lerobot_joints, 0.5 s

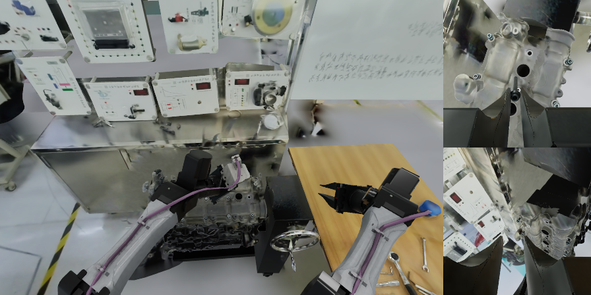R joints -48 86 90 -62 -37 63, 315 -370 298, 73 9 -68, -68 21 -70, 23. L joints -33 92 88 -30 24 36, 360 -82 281, 42 -75 -51, -90 -30 -31, 10. Camera -50 -34 888, 70 -4 -72, -7 -100 -1
{"right_j1.pos": -47.7, "right_j2.pos": 86.1, "right_j3.pos": 89.7, "right_j4.pos": -62.0, "right_j5.pos": -36.9, "right_j6.pos": 62.8, "right_grip.pos": 27, "left_j1.pos": -33.2, "left_j2.pos": 92.3, "left_j3.pos": 88.2, "left_j4.pos": -29.6, "left_j5.pos": 23.6, "left_j6.pos": 35.8, "left_grip.pos": 12}

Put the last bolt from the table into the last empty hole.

{"right_j1.pos": -47.7, "right_j2.pos": 86.1, "right_j3.pos": 89.8, "right_j4.pos": -62.1, "right_j5.pos": -37.0, "right_j6.pos": 62.8, "right_grip.pos": 28, "left_j1.pos": -27.6, "left_j2.pos": 91.1, "left_j3.pos": 92.9, "left_j4.pos": -43.4, "left_j5.pos": 10.8, "left_j6.pos": 22.6, "left_grip.pos": 0}
